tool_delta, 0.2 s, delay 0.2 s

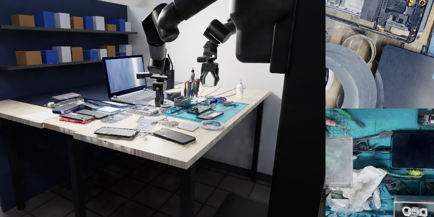R 266 231 1415, 0 100 0, -84 1 54, 63. L -19 319 1310, -3 100 7, 27 -6 96, 48. Camera 352, 0 26 97, 100 0 0

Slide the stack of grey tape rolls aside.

R500500500500500500496 L498499504500499500501
